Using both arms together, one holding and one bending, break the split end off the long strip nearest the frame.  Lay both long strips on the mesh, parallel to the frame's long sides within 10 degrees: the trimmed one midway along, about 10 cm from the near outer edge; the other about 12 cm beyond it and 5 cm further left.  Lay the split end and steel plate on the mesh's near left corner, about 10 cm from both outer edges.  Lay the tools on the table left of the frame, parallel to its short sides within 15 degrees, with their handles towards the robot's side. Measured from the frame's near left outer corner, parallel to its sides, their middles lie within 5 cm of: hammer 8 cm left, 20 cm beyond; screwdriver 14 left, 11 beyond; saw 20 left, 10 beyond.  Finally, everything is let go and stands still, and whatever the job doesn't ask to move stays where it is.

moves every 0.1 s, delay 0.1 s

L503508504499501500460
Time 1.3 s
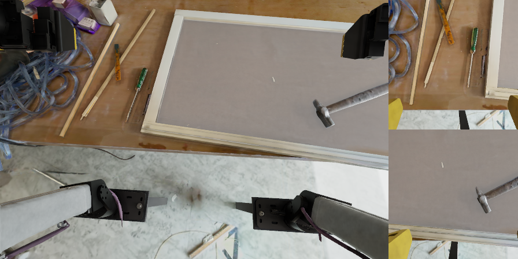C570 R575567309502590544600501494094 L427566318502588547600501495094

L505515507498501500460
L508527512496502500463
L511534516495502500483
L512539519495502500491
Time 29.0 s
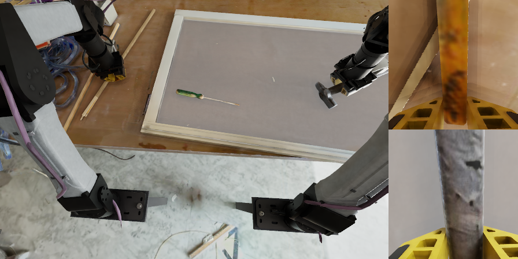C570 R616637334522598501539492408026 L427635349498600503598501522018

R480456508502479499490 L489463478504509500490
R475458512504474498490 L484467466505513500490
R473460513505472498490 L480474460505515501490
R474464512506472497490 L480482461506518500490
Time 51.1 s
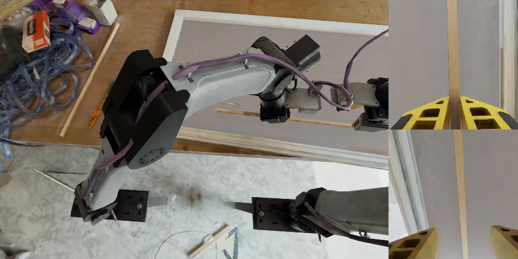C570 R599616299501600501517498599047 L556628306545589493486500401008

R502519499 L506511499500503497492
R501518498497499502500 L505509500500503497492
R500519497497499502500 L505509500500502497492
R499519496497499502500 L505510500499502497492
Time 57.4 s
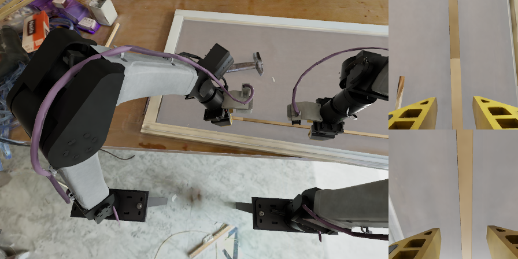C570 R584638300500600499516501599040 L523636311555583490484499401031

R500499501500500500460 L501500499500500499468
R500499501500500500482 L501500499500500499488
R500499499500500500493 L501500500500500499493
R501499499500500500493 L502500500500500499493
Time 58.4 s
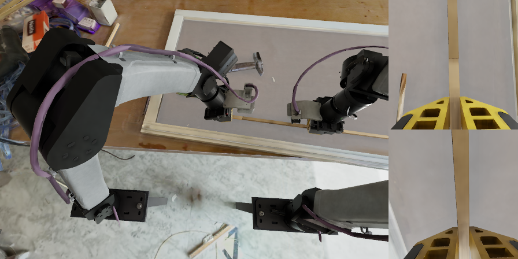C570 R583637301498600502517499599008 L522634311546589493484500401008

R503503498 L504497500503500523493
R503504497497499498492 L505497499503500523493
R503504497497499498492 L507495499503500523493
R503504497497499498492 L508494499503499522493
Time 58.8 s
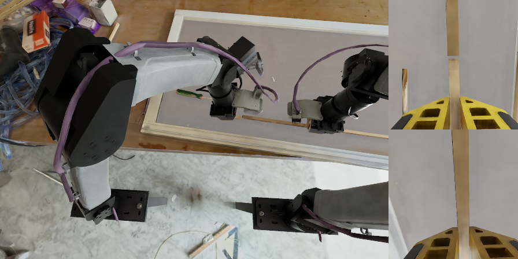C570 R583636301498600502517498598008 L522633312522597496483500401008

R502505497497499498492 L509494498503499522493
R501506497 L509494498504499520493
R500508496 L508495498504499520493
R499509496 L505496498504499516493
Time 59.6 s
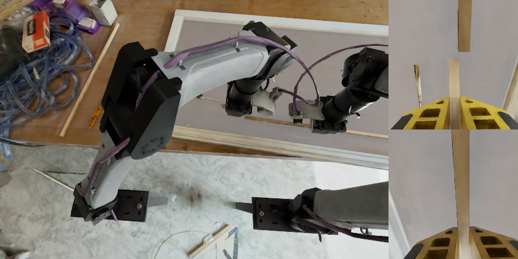C570 R584636300503600499516501599009 L524629313493600503483502401008

R497503501501501503492 L490508497499500505493
R497502501501501503492 L491507497499500505493
R497501501501501503492 L494504498500500504493
R496501501501500503492 L496502498500500503493
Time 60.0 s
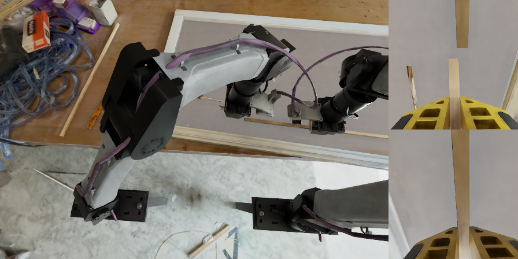C570 R584637300503600499516501599009 L523630312491600502483500401008

R496501501 L496502498500500503493
R496500501 L495502498500500503493
R496500501 L495502498500500503493
R496500501 L496502498500500503493
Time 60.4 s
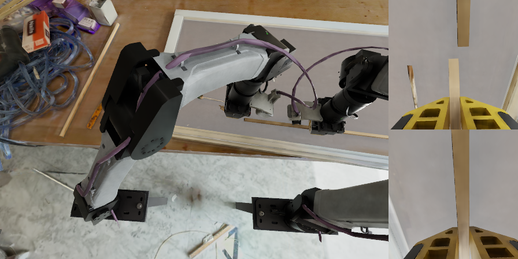C570 R584637300503600499516501599008 L522630312491600502483500401008

R496500501 L497501499
R496500501 L497501499
R497500500 L498501499
R497500499
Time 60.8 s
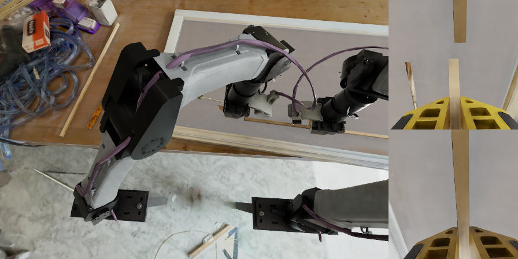C570 R584637300501600500517500599009 L521630312489599502483501401008

R498500499
hold
hold
hold
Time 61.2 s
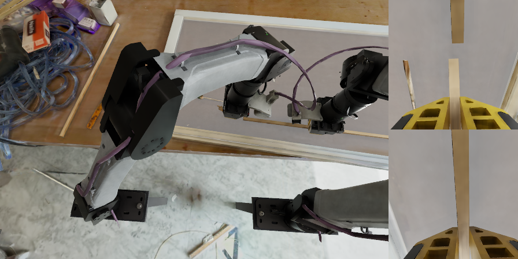C570 R584637300500600500517500599009 L521630312488599502483500401008

R500499499499500500524 L495501500499500497493
R500498499499500500524 L488500501499500493493
R503498498499500498519 L480499500498500488493
R509497499499500494500 L472497500496501484493
R512489499499501492500 L467496504496501479493
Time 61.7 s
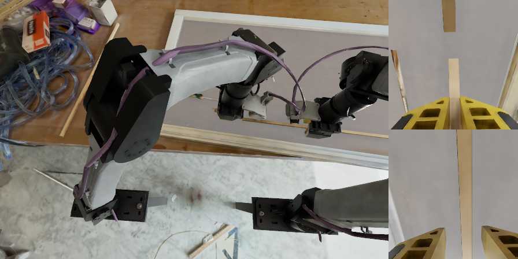C570 R580637300493600501516501599031 L514631310494600500485499401008

R513480499499501492500 L468494507497502474493
R513467500499501491500 L470492508499503470493
R515453504501501490500 L474490509500504468493
R516457506503501490500 L490489509502505473493
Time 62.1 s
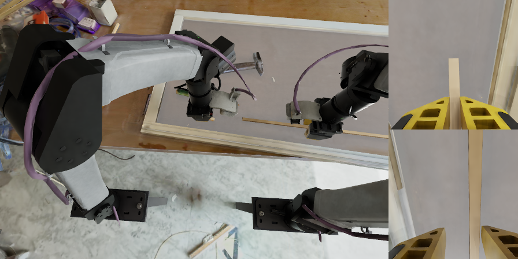C570 R580633299491600498516504599031 L497632310513599493489494401008

R515454502502501490500 L493488508503506473493
R513454498500501491500 L491490507502506473493
R514454498499501491500 L487491502501506475493
R514455499501501490500 L484491506502504476493
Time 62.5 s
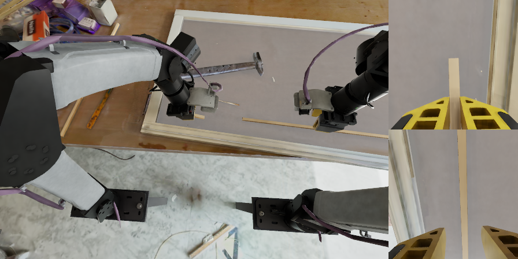C570 R580622301492600499516502599031 L489631312532594491488495401008

R513461497500501490500 L489492505503505477493
R513466495500501491500 L491494502503505479493
R513471497500501490500 L496493502503505482493
R513478498501501490500 L501496502504505485493
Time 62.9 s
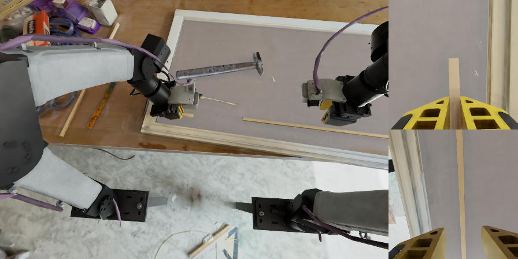C570 R580614301491600498516503599031 L483632312546588490488494401008

R514483499502501490500 L505498503504505488493
R515485500502501490500 L505501502504504490493
R515485501503501489500 L505503502503503491493
R515485502503501489500 L503506501502502492493
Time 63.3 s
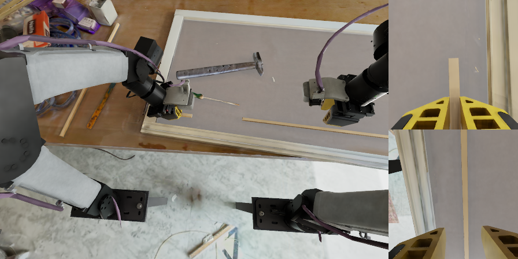C570 R580614300491599496516505599031 L483633312550586490485497401008

R516485503503501489500 L503507502502502493493
R515487502503501489500 L502509502501502493493
R513493500501501491500 L503507501501502494493
R510498498499501494500 L503504500501502494493
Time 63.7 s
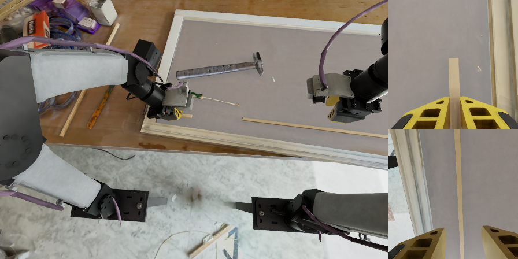C570 R582610301496600501516500599031 L482635313552585490485498401008

R507501499499500496500 L504501500501501495493
R504501500 L504501500501501495493
R502501500 L503501500501501495493
L503501499500501495493
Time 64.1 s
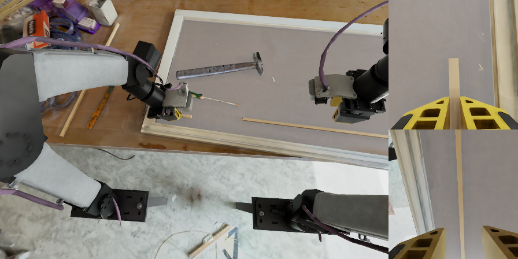C570 R584610300500600499516501599031 L482636313553584491484499401008

L503500500500501496493
L502499501500501497493
hold
hold
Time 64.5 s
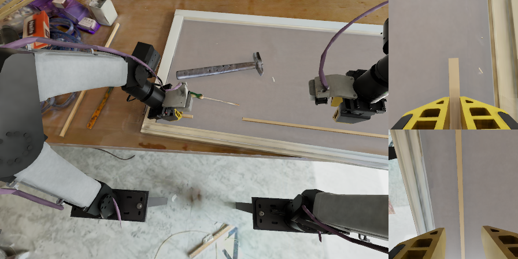C570 R584610300500600499516501599031 L483635313556582490484500401008

hold
hold
hold
L500500500500500501523
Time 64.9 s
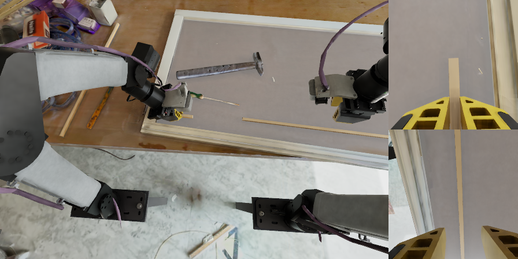C570 R584610300500600500516500599031 L483635313556582490483500401008

L500500500500500501523
L500500500500500500518
hold
hold
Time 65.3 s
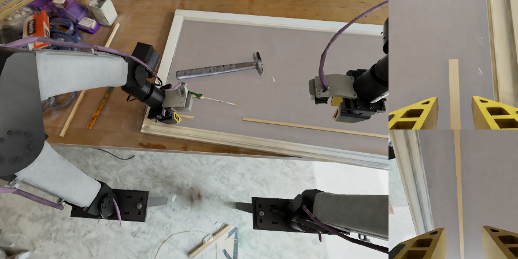C570 R584610300501600500516500599031 L483635313556582490483500401030

hold
L500491500
L500482500
L503469504500499501500
L507456510
L517458520503496500500
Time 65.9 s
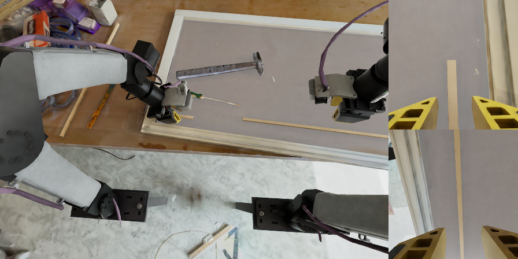C570 R584610301500600500516500599031 L484631314556582489484498401030

L523467524502494501500
L525480522500494502500
L527491525498493503500
L527500529497491504500
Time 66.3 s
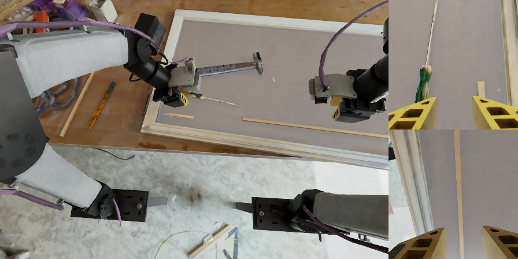C570 R584610301500600500516500599031 L492622323558581494487502401030

L528502531498491504500
L529500533499491503500
L530498535501490503500
L530497536501490503500
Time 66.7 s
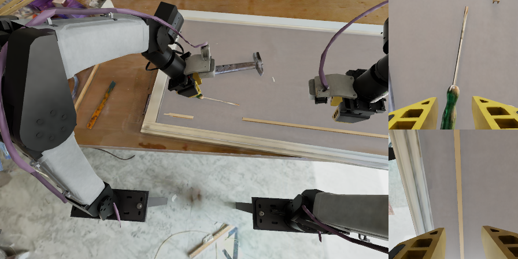C570 R584610301500600500516500599031 L501623332557582496494499400030

L530498535501490503500
L531499535501491503500
L530500534500491503500
L528500532500491503500
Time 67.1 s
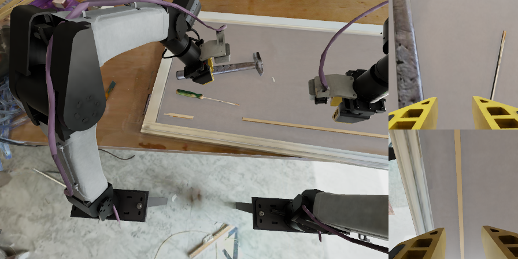C570 R584610300500600500516500599031 L511623344556583500501500400030

L524500527500491504500
L520501522499492504500
L517501517499493503500
L511501511500495503500
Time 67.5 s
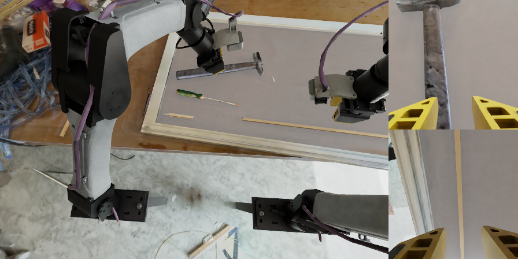C570 R584610300500600500516500599031 L518623352556583504507499400030

L508501509500496503500
L508500509500496503500
L510500511501496502500
L510501508501497503500
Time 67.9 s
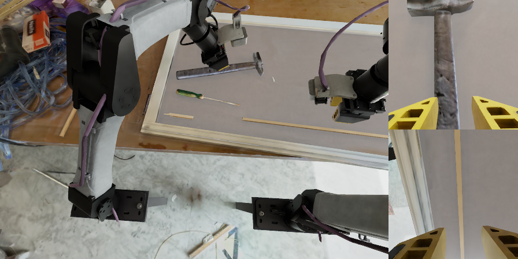C570 R584610300500600500516500599031 L520623355555583504510498401030

L509502507501497503500
L510501507501497502500
L509500508501497502500
L507500507501498502500
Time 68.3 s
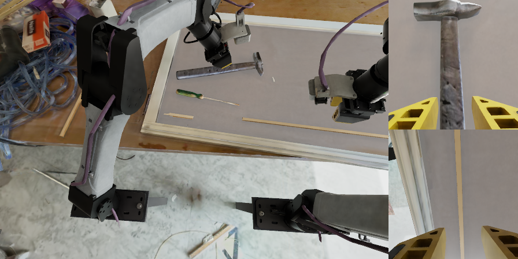C570 R584610300500600500516500599031 L522623357554584505512498401030

L505500505502498502500
L503501501501498502500
L503501501501498502500
L503501501
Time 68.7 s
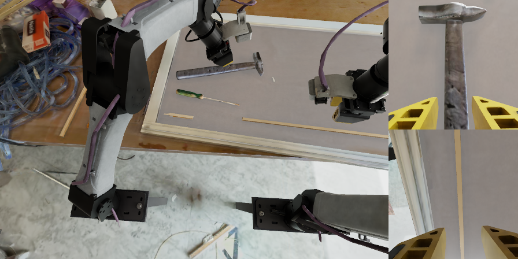C570 R584610300500600500516500599032 L523623358554584505513498401030

L503501501
L503501501
L502500501
L501500502
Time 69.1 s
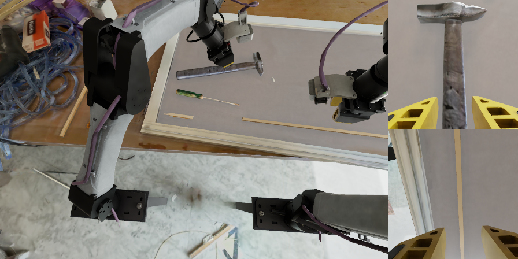C570 R584610300500600500516500599032 L524623357553585506514498401030

L500499503
L501499503
L501499502
L501499502
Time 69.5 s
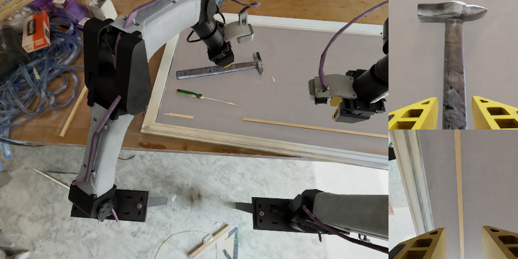C570 R584610300500600500516500599032 L524623357552585506514499401030

hold
hold
L501503501501501500520
L501506501500501500520
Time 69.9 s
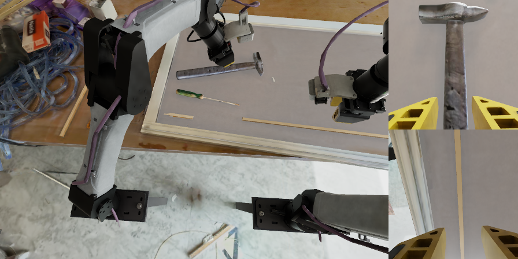C570 R584610300500600500516500599032 L524623358553585507514499401039

L501509500500501500510
L501511499
L500508499
L500510497
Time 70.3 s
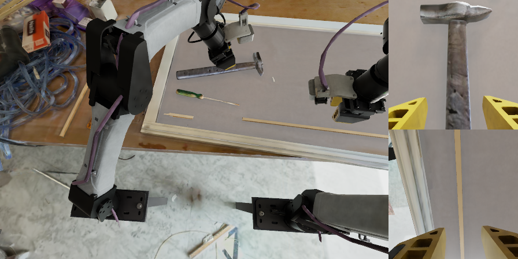C570 R584610300500600500516500599032 L524624359553584508514500401049

L499514496
L499516495
L500516495
L500516496
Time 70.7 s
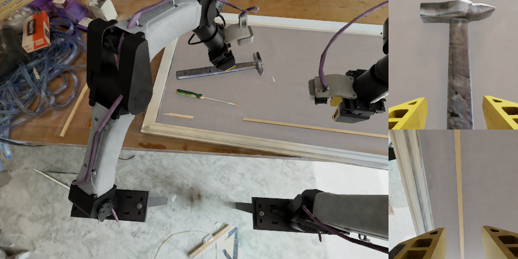C570 R584610300500600500516500599032 L524627359553584508514500401049

L500516496
L500517495
L500518494498502501500
L500518494
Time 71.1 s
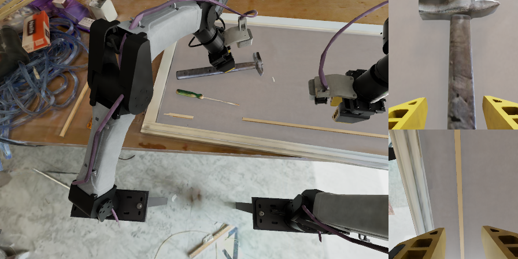C570 R584610300500600500516500599032 L525629359553584508514501401049

L501518494
L501517493
L501517493
L501516494
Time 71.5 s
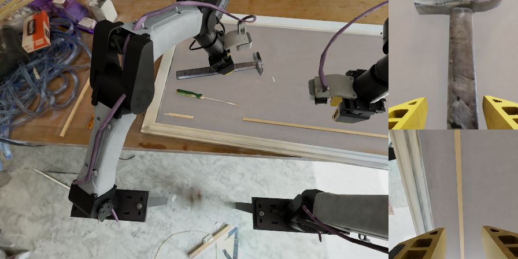C570 R584610300500600500516500599032 L525632359553584508514500401049

L500513494
L500511494
L499508493
L499508493
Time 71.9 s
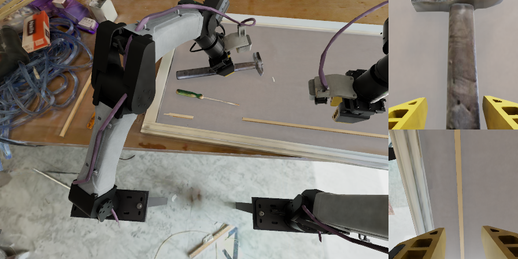C570 R584610300500600500516500599032 L525634359553584508514501401049

L499508493
L499507493
L499505494
L500503496
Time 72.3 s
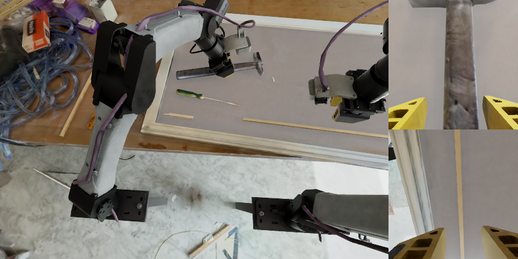C570 R584610300500600500516500599032 L525635358553585507513499401049

L500501497
hold
hold
L501497500
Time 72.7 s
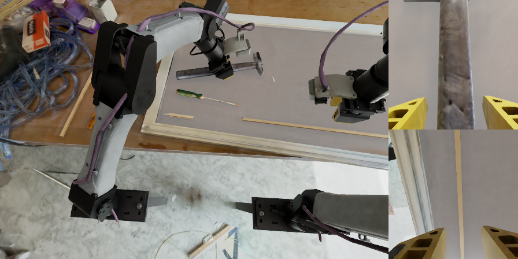C570 R584610300500600500516500599032 L525636357552585506513499401049

L501497500
L501497500
L501497501501501499460
L501497501501501500460
L501497501501500500470
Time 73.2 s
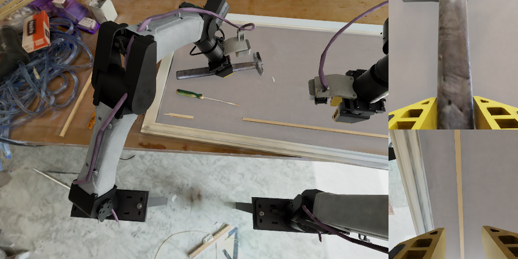C570 R584610300500600500516500599032 L525636357552585505512499401028

L501497501501500500473
L501497501501500500472
L501498501501500500472
L501488501
L501478501
L496463501501498500490
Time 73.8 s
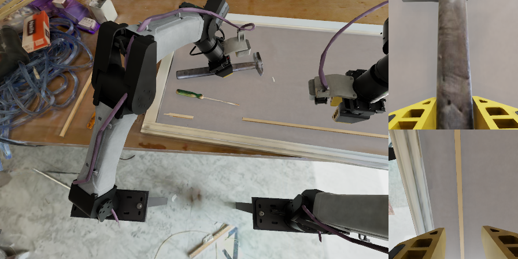C570 R584610300500600500516500599032 L524636357552586505512498401028

L493450502501496499490
L482447506503490497490
L471444509505484496490
L470445510506484495490
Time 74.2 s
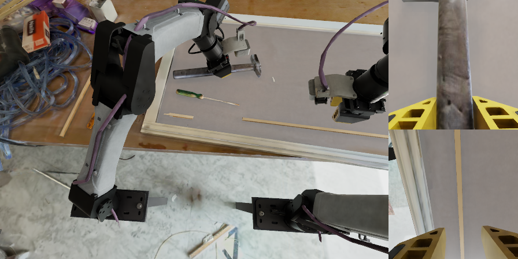C570 R584610300500600500516500599032 L520633353547588502516493402028

L464448518509480494490
L462456523511477493490
L467464520510479494490
L466466521510479494490
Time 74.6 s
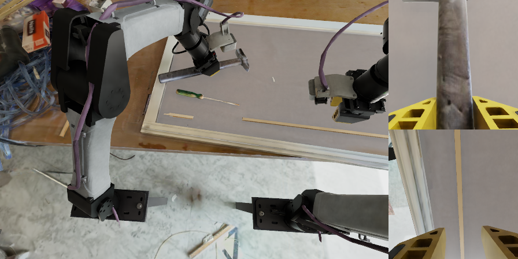C570 R584610300500600500516500599032 L507628352544589509534493406028

L466464524511478494490
L470463522511480494490
L466461523512478494490
L463461524513477494490
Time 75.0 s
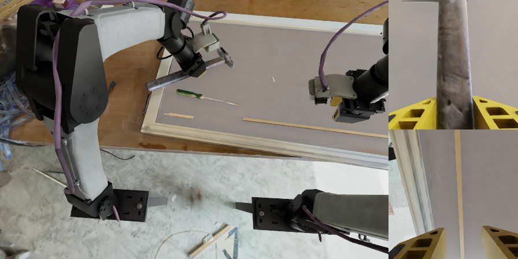C570 R584610300500600500516500599032 L496628352541590517550494414028

L468463522513479495490
L464464523512478495490
L462464524513477495490
L466466522513480496490
